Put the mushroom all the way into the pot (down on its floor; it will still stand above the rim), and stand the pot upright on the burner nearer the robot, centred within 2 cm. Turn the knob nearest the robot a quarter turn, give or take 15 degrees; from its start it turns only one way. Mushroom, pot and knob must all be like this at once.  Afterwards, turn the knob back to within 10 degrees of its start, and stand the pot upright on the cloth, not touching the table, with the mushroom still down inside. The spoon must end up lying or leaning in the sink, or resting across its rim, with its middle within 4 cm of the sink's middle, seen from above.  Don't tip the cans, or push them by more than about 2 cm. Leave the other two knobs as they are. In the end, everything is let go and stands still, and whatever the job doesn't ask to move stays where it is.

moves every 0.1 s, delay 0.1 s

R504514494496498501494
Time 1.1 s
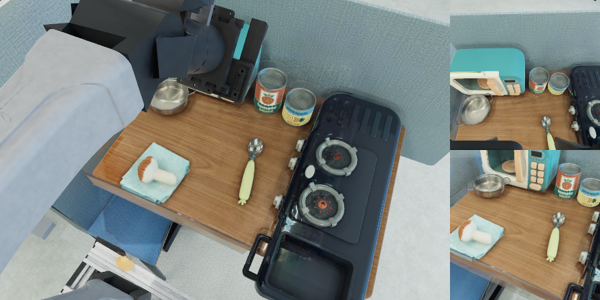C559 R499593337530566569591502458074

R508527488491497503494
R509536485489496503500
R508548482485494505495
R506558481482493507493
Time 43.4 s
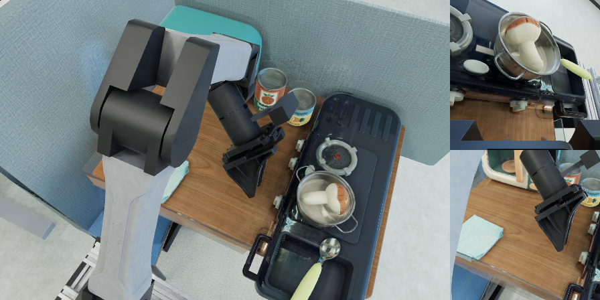C559 R516645313550558435463446424039

R507505502
R509504501
R509504499
R508504495
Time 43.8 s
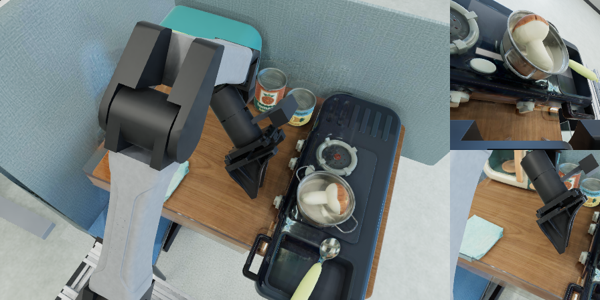C559 R518646314552557437463448423039

R507503492
R506503492
R506503493
R504501496
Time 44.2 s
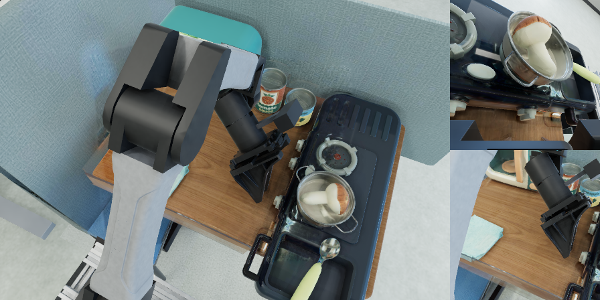C559 R520648312552557436463448423039

R502499497
R501499499
hold
hold
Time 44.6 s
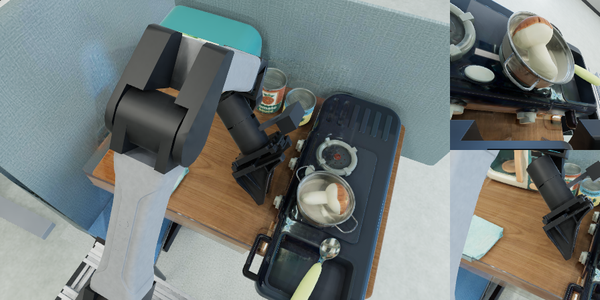C559 R521648311552556436463447424039

hold
R504499497
R507500495
R506499495
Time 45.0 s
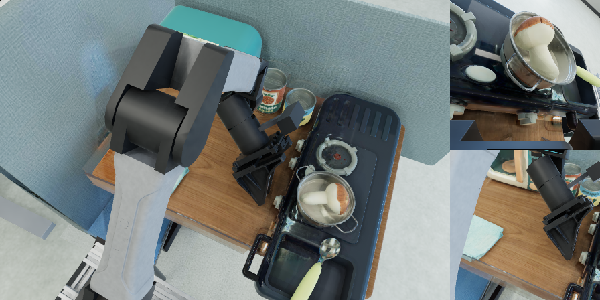C559 R521648311553556436465446423039

R508499493
R511500491
R512500490
R512500489
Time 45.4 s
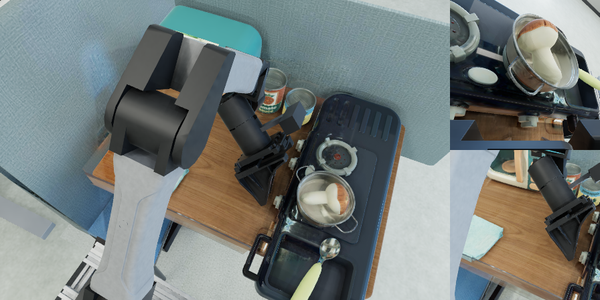C559 R522648311553557437466446423038

R500500500500500500500
R500500500500500500500
hold
hold
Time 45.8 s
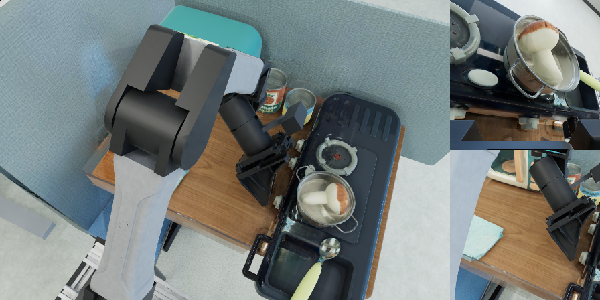C559 R522648311553557438467446422038

R500499501
R501498500501502499500
R501496500501502498500
R502495499501503498500
R502495500501503498500
R502496501
R502496503
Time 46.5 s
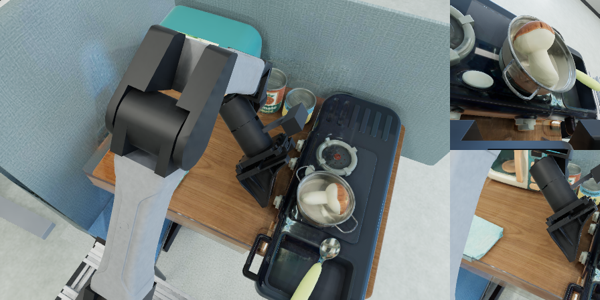C559 R522648310552556436465446423038

R502497504
R502497504
R502497504
R502497504
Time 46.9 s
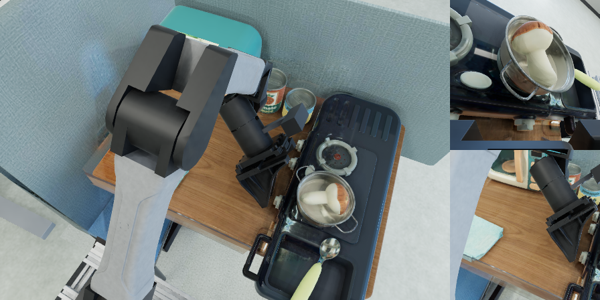C559 R522648310552556436464446424038

R502498503
hold
hold
hold
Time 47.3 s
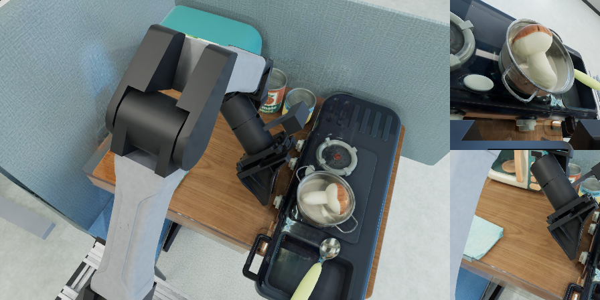C559 R523647311552557436463448423038

hold
R503500498
R505501497
R507501496
R507501496
R507501496
R506501495
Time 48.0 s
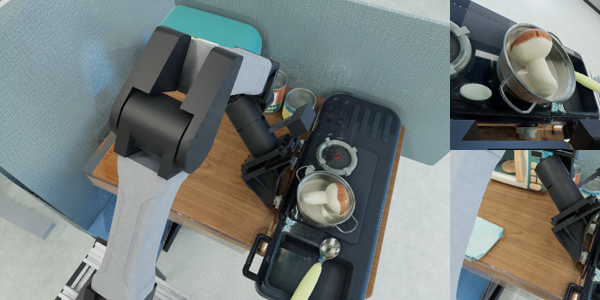C559 R525647310552557436462449423038

R504501496
R501500496498498502500
R499500497499498502500
R499501498
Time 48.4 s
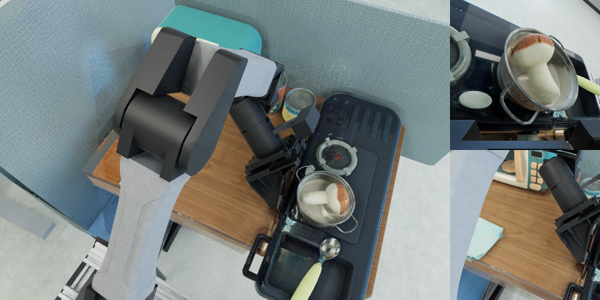C559 R527648309552557436462448423038

R499501498
R498500497
R498500497
R498500497
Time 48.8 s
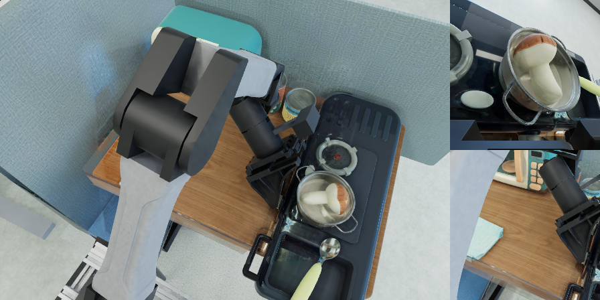C559 R527648309552557436463447423038

R499499499
R499498500
R500498500
R500498500
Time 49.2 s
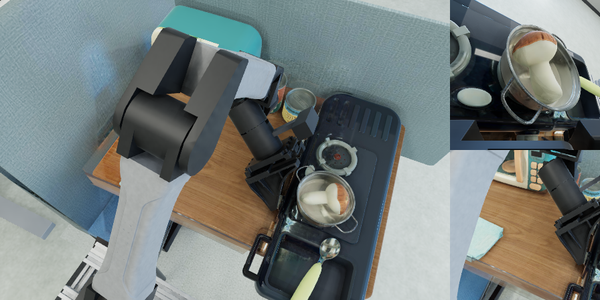C559 R526648308552557436464447423038

hold
hold
hold
hold
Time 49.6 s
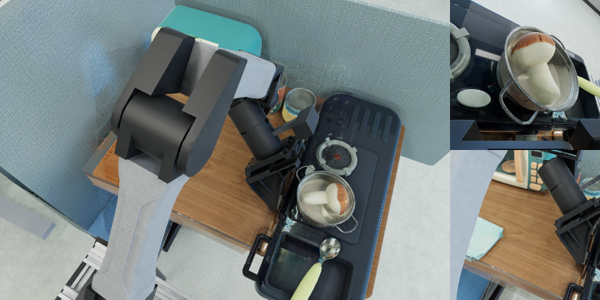C559 R526648308552557437464447423038

R500500500500500500495
R500500500500500500495
R500500501500500500494
R500500500500500500494
R500500500500500500495
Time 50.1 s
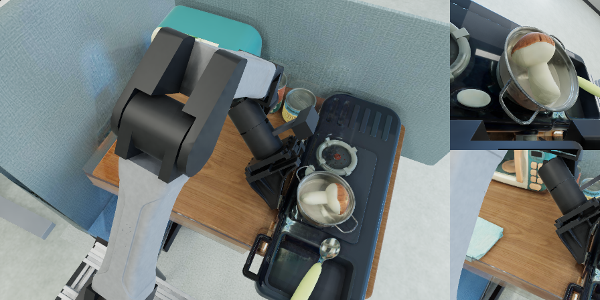C559 R526648308552557437464447423026

R500500500500500500494
R500500500500500500495
R500500500500500500495
R500500501507500496507
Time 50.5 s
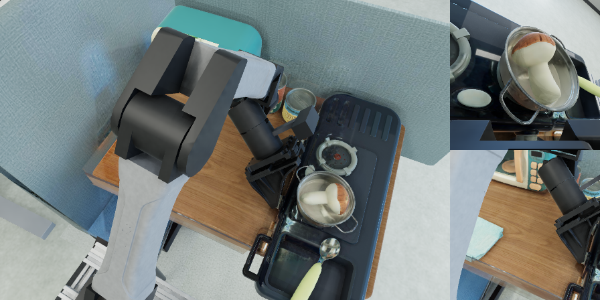C559 R527648309552557437464448423025

R501501502515500493500
R500500502519500491500
R500499501520500491500
R500499501521500491500
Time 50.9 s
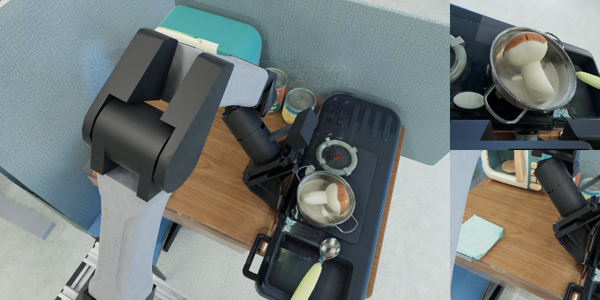C559 R527648309559563449460468414025

R500499501521500492500
R500499501520500492500
R499499501520500492500
R499499501520500492500
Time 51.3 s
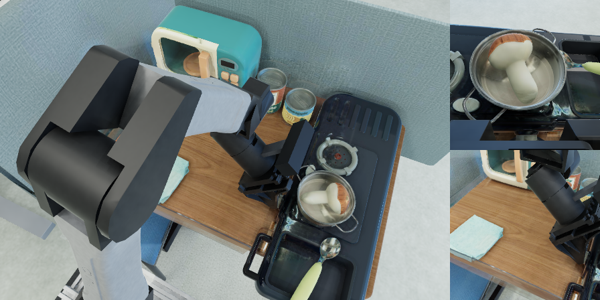C559 R527648309567567467457497410025

R499499501521500492500
R499499501521499491500
R499500501521499491500
R499500501520499492500
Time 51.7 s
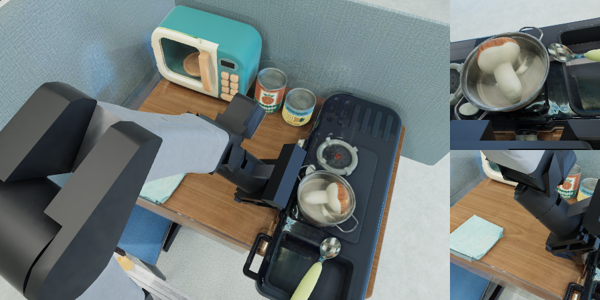C559 R527648310575564485459527413025

R499500501520499492500
R499500501520499492500
R499500501520500492500
R499500501520500492500
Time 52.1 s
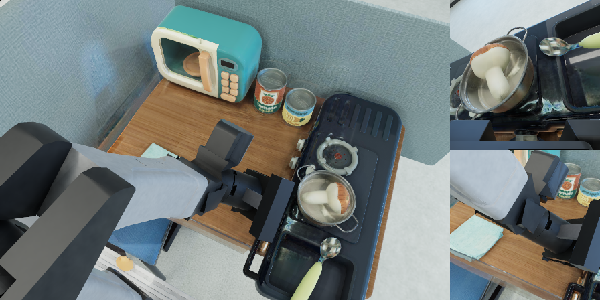C559 R527648310582557501464553423025

R499501502520500492500
R499501502521500492500
R499502502521500492500
R499505502512500497500
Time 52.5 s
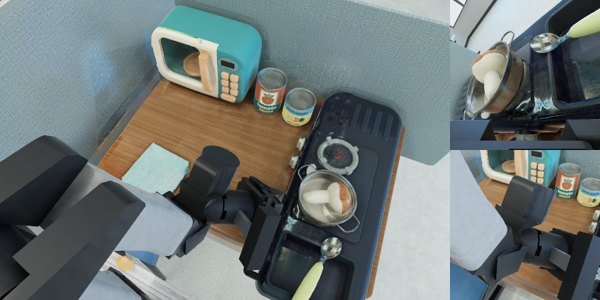C559 R528646310589543515473576441025

R499507501504500501500
R499506502
R499506502
R500506502
R500506502
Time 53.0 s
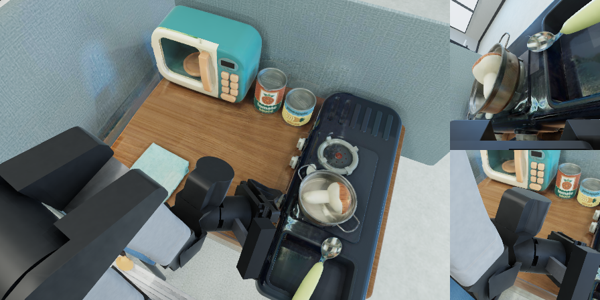C559 R527647310589542516474578443025

R500504502
R500501502
R500501502
R500501501
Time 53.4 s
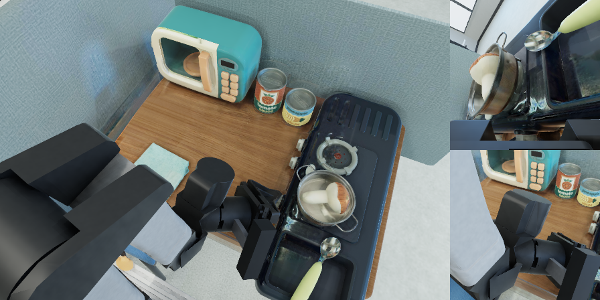C559 R527647310589542516473578444025

hold
hold
hold
R500501501492499503500
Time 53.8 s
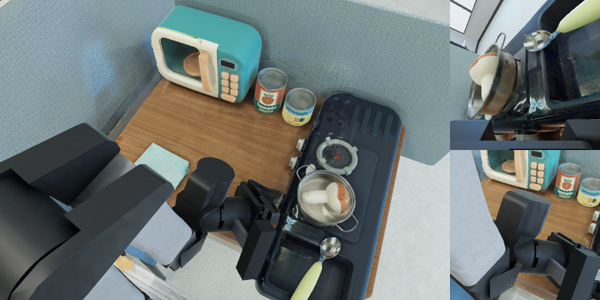C559 R527647310589542516473578444025

R500501500485499507500
R499500499479499509500
R497500498477498509500
R497501497476498508500
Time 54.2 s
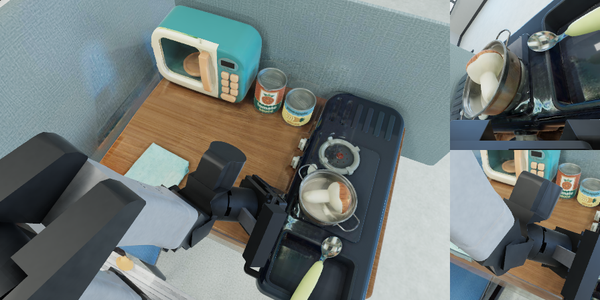C559 R528647311583555506464564432025

R497500496475498507500
R497501495475498507500
R498500496475497507500
R498500496474497507500
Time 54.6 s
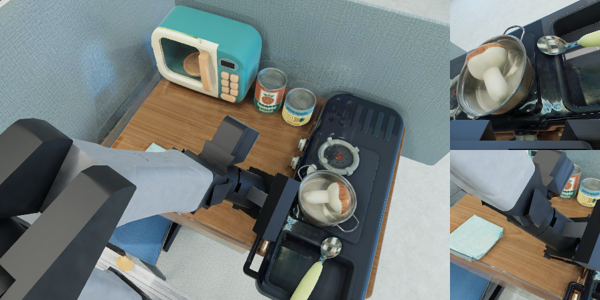C559 R528648310576565492457540419025

R499500496474497508500
R499500496474497507500
R499500496474496507500
R499499496474496507500
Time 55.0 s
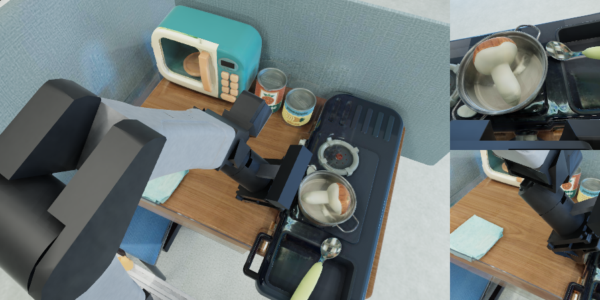C559 R527648310567569475454513412025

R499499497474496508500
R500499497474496508500
R500499498474496508500
R500499498475496508500
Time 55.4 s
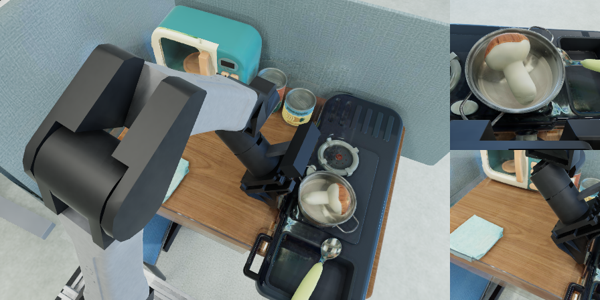C559 R527648309559568456455483412025

R500499499475496508500
R500499499475495508500
R500499499476495508500
R500499500476495508500
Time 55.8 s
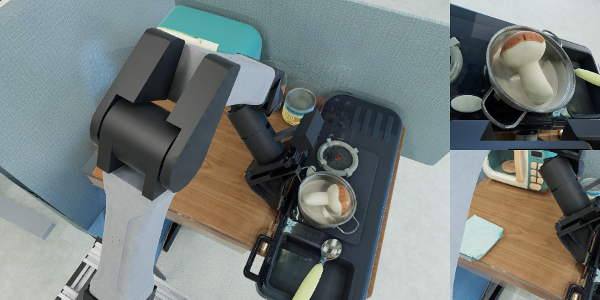C559 R527648308551561439459455420025

R500499501476495509500
R501500502483496506500
R501500502491495502500
R501500502496495500500
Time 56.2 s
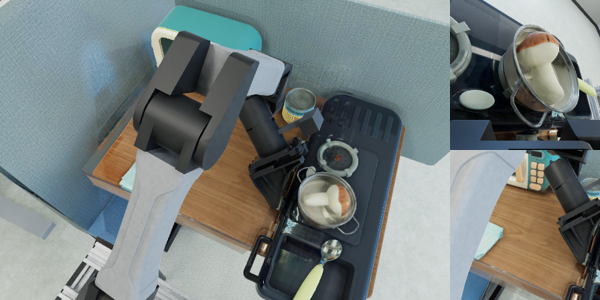C559 R527648308546553429464438430025

R501500502497495500500
R501499502497495500500
R501499502497495500500
R501499502497495500500
R501499502497496500500
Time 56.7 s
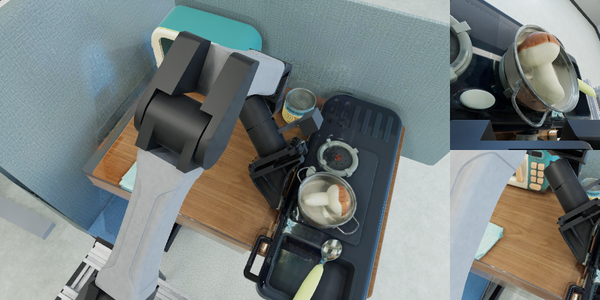C559 R527648308547552429464438430025

R501499501498497500500
hold
hold
hold
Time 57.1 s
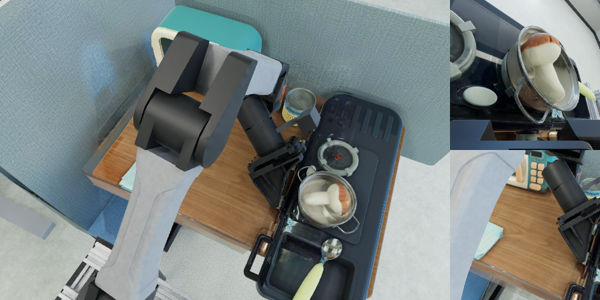C559 R527648308549551429466437431025

R500500500500499501514
R500500500500500500512
R499500500500501500506
R499500499
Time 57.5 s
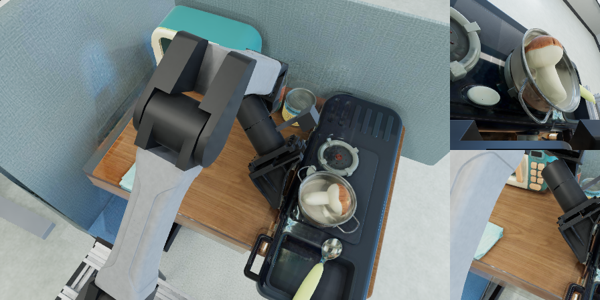C559 R527648309550551430468436431034

hold
hold
hold
hold
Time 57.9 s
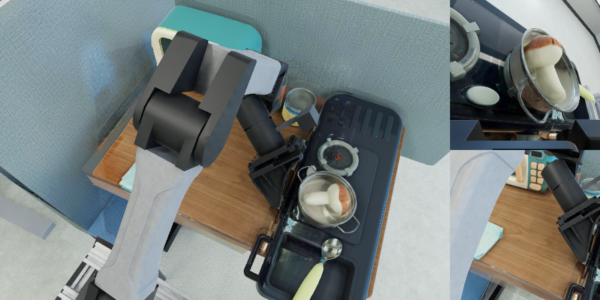C559 R527647308550550430467436431035

R494501504
R489501507
R484501511506500498500
R479500514511500496500
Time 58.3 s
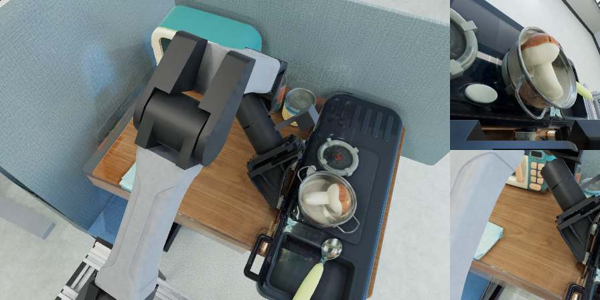C559 R526647309549550429466436431035

R476484513516500494500
R473466513521502493500
R480455508526503496500
R491452500529503498500
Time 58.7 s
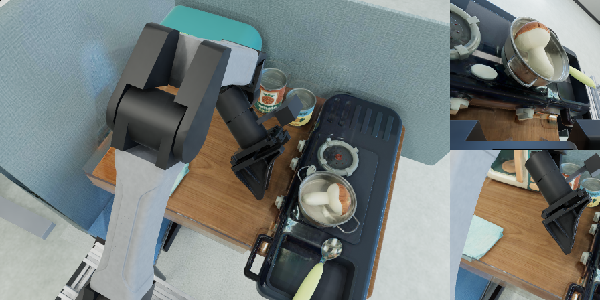C559 R519642314554558439463451421035

R499455490528503501500
R503458481525502505500
R508465476523501506500
R509471474523499507500
